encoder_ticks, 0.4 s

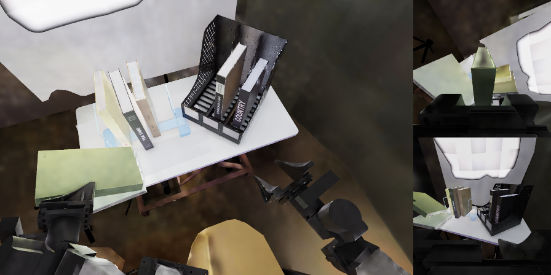R joints 43 79 32 42 -3 0, 304 40 165, 70 71 -8, 72 -70 0, 74. L joints 85 58 39 -17 50 -34, 166 478 182, 81 45 -37, 51 -23 83, 26. Camera 93 168 744, 44 8 -90, 19 -98 0
2532,2947,2417,2524,2010,2042,74,3017,2705,2488,1857,2621,1661,26

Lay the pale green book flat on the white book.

2532,2947,2417,2524,2010,2042,74,3048,2938,2504,1945,2682,1472,0
